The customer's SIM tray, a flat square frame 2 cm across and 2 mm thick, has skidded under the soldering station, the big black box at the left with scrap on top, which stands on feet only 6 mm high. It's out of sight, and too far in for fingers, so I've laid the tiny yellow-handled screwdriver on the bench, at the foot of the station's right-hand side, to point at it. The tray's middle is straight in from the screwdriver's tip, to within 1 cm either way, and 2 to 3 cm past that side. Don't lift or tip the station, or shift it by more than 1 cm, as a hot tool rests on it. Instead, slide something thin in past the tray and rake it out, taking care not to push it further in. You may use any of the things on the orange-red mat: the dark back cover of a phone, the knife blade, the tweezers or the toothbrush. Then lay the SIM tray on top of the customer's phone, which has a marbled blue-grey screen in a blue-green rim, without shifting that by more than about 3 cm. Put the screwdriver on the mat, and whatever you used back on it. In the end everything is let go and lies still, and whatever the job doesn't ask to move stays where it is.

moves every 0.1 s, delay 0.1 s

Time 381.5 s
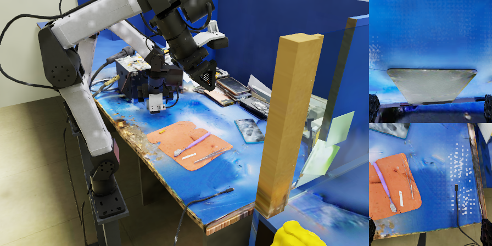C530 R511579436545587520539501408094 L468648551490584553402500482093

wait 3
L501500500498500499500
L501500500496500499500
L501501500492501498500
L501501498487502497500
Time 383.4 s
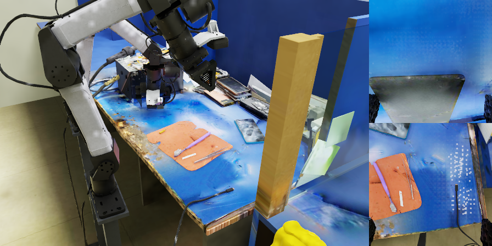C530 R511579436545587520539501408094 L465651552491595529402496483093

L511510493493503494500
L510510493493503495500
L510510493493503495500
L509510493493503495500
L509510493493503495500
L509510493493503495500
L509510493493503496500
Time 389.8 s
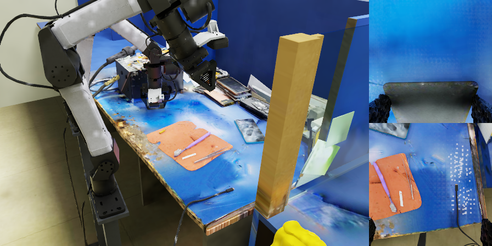C530 R511579436545587520539501408094 L468652551498598519401501484073

L498497502498498501490
L498496502497498501490
L499496502496498501490
L499495503496499501490
L500495502496501501490
L501495502497504501490
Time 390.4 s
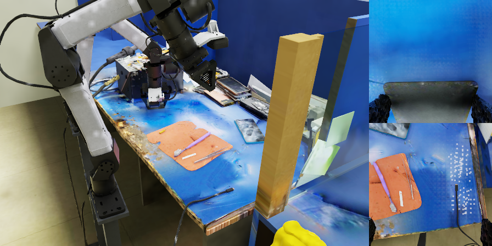C530 R511579436545587520539501408094 L469652552498599516401501484073

L502495502498507501490
L503495502498509501490
L504495502498510501490
L506495502498511501490
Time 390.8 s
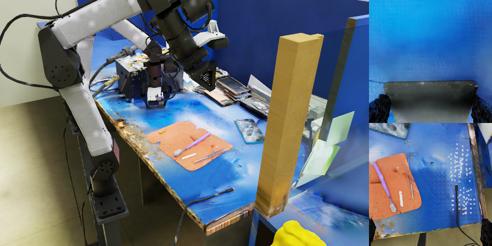C530 R511579436545587520539501408094 L469652552499599514401500489073

L507495502498512501490
L507495502498513501490
L507495501498513501490
L508495501498513501490
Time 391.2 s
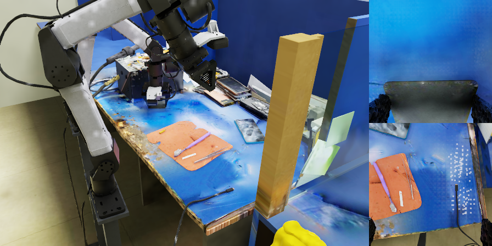C530 R511579436545587520539501408094 L470652552500599512400500500073

L510495500498512500490
L513495499498510500490
L515495498498507501490
L518495497498506501490
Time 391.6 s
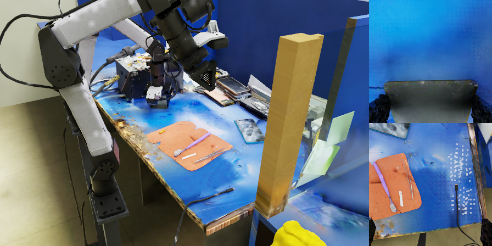C530 R511579436545587520539501408094 L473652552501600509401500511073

L518495495499505501490
L517494494499504502490
L518494492499504502490
L520494491498504502490
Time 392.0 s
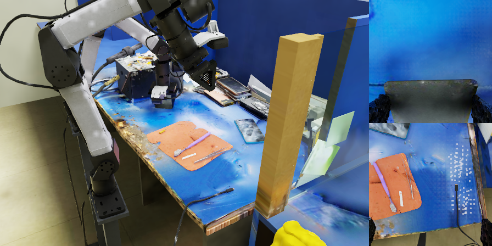C530 R511579436545587520539501408094 L479652552502600507401501514073

L519494490498504502490
L519494490498503502490
L519494489498503502490
L518494486498503502490
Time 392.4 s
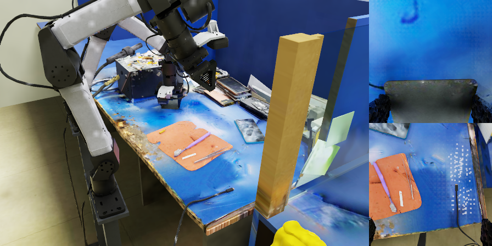C530 R511579436545587520539501408094 L485652551502600505401501517073

L517494484498503502490
L514494484
L510494485
L506494489
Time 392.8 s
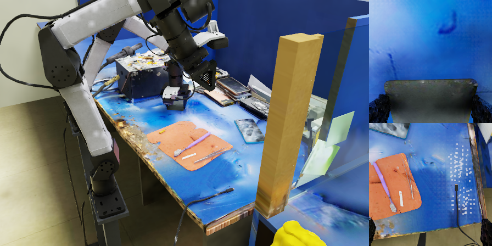C530 R511579436545587520539501408094 L491652548501600503402501520073

L502495492
L501495494
L501495494
L501494494
L500495494
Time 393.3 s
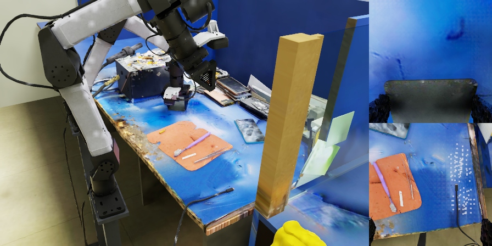C530 R511579436545587520539501408094 L492652547501600502402501521073

L499495495
L498495498
L498495501
L498496503
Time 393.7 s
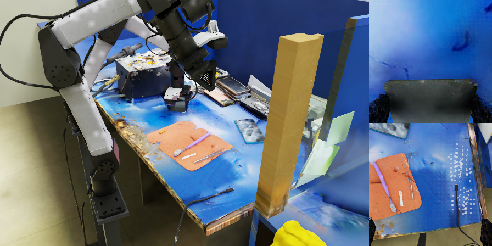C530 R511579436545587520539501408094 L492652545500600502402500520073

L499496503
L500497503
L501497503
L501497503
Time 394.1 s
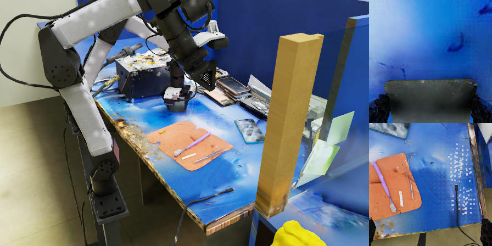C530 R511579436545587520539501408094 L492651545499600501402499520073

L501498503
L501498503
L501498503
L501498502
L501498502
L501498502
L501498502
L502498501
L502498500
L502498500
L501498500
L501498500
L501498500
L501498500
L501498500
L501492498
L501486496
L499473486
L496462476500502500490
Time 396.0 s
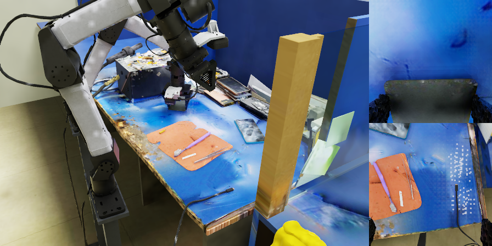C530 R511579436545587520539501408094 L492650545500600502402500520073

L492462457500507500490
L488467443500511501490
L483480430500515503490
L481491424500517504490
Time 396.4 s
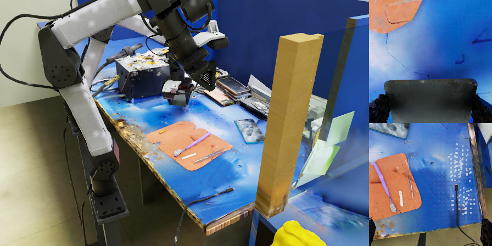C530 R511579436545587520539501408094 L493639532504600503404503529073

L480497423500518504490
L479500424501518504490
L478500426501517503490
L480499427501517503490
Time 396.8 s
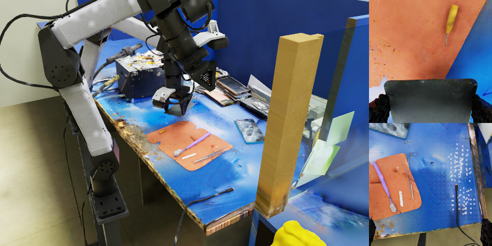C530 R511579436545587520539501408094 L490636505504600502414503551073

L484503437501515502490
L489509446501512502490
L491528468502507504490
L494542484503503505490
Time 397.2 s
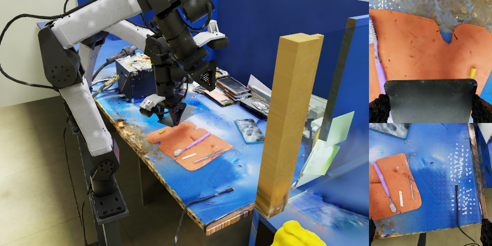C530 R511579436545587520539501408094 L486634483507600500426506567073

L497546496503500504490
L499547500502499503490
L501540500
L502535499
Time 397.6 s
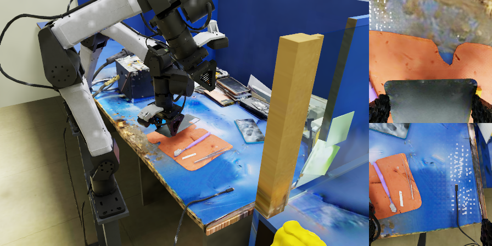C530 R511579436545587520539501408094 L485642481504600502427502568073

L502530499
L500527500
L499524500
L498523501502499503490
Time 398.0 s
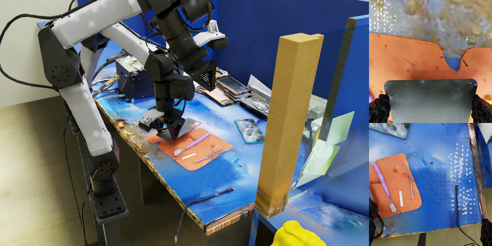C530 R511579436545587520539501408094 L486645480506600501427504568073

L497522501502499503490
L497521502502499503490
L497521502502499503490
L497518501501499503490
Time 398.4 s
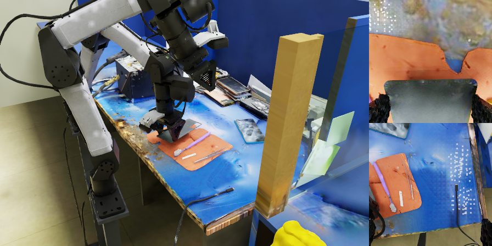C530 R511579436545587520539501408094 L486647480505600502427503568073

L498511501
L500503500
hold
hold
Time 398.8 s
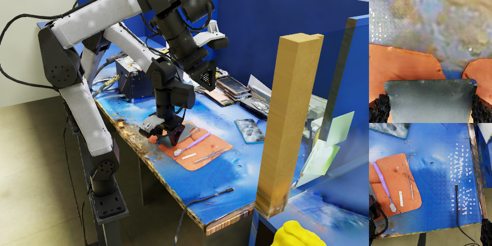C530 R511579436545587520539501408094 L485651481503600503426501567073

hold
hold
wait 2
L499499500500501500514
L500498500500501500511
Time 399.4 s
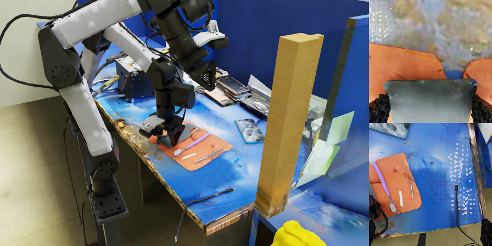C530 R511579436545587520539501408094 L485651481503600503426501567074

L500499500500501500508
hold
hold
hold
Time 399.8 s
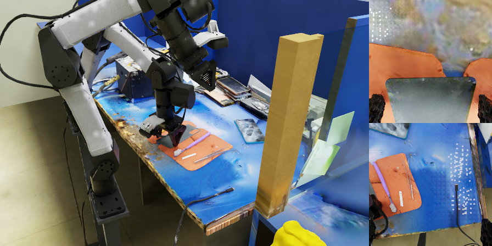C530 R511579436545587520539501408094 L485651481503600503426501567083

L500495500500500500507
L500492500500500500507
L500478503
L501463505500499500500
L505454518501491500492
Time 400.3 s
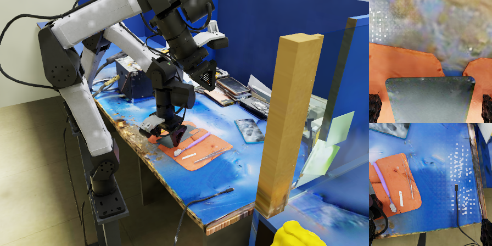C530 R511579436545587520539501408094 L485650481503600503426500567089

L507451531501483500492
L509461556501467501489
L510471572502455501493
L512479580502448501489
